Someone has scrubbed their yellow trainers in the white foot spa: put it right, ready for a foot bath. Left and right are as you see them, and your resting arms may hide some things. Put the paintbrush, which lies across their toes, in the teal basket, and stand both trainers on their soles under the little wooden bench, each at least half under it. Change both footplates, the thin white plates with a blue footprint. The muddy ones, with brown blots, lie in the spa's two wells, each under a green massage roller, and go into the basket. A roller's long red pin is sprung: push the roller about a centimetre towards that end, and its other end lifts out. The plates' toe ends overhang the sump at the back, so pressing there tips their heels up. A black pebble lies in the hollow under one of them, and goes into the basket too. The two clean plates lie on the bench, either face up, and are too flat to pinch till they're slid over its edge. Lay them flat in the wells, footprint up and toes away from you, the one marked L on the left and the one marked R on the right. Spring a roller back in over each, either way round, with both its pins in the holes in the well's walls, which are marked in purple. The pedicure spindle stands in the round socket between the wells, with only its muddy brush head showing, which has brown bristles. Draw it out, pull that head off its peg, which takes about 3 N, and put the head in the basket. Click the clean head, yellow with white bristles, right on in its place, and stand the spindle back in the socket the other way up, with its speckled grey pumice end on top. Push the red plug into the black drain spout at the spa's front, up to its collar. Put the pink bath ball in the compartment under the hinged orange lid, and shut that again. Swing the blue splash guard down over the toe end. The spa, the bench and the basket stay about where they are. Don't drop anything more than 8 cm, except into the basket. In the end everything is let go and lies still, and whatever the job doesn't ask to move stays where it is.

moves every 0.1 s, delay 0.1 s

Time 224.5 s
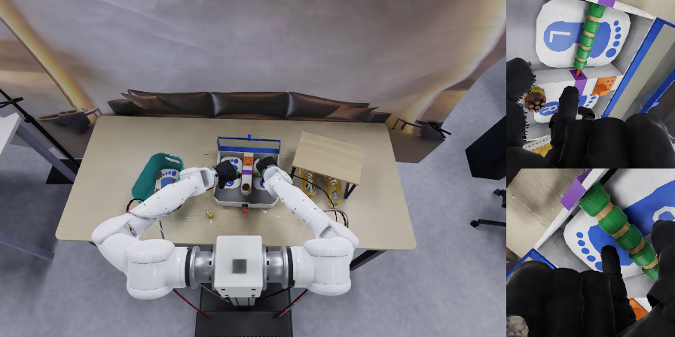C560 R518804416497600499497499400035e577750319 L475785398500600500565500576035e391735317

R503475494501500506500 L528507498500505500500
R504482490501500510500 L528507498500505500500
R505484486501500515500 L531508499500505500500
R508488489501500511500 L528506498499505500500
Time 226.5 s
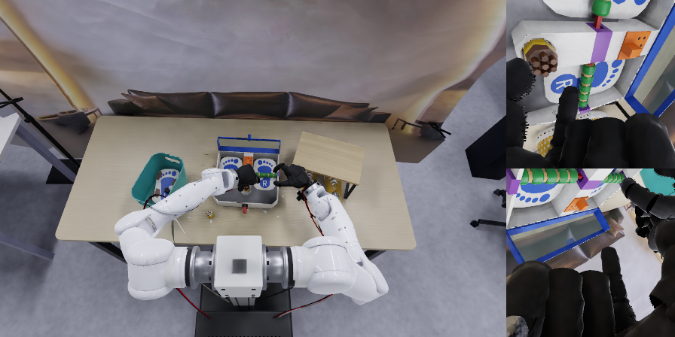C560 R527773396405531500501500400038e593748286 L495790397500600500574500567035e404741325

R503499494500500511500
R502500495500500509500
R502498494500500510500
R502499494499500511500
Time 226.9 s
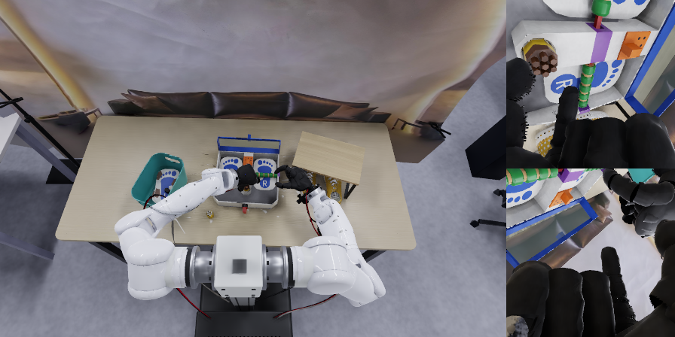C560 R528771393401515499501501400038e591750285 L495790397500600500574500567035e404741325

R502501495499501508500
R501501496500501507500
R500500495500500507500
R500501497499500504500
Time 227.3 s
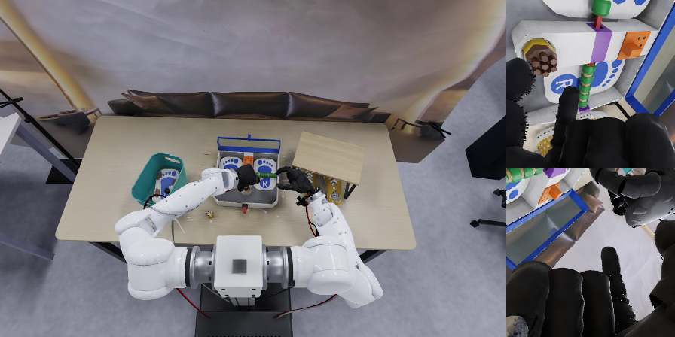C560 R529770392400503499501501400038e589751284 L495790397500600500574500567035e404741325

R500502498
R499503499
R499503499
R499502499
R499502499
R499502499
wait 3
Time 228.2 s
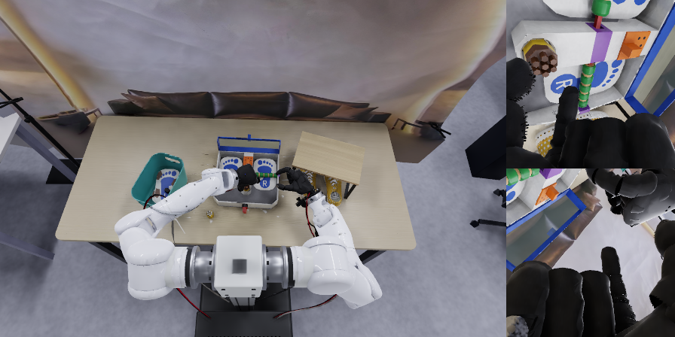C560 R529770391400500499501500400038e589751284 L495790397500600500574500567035e404741325

hold
L500507501
L500513501
L501512499
L502510498
L502510499
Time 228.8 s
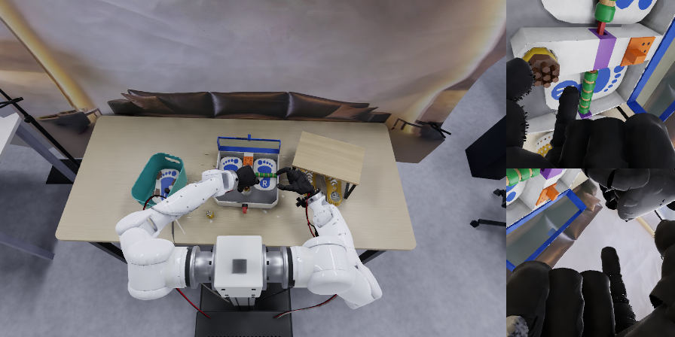C560 R529770391400500499501500400038e589751283 L495794398500600501574500568035e405741325

L502510499
L501509499
L502508499
L501506498
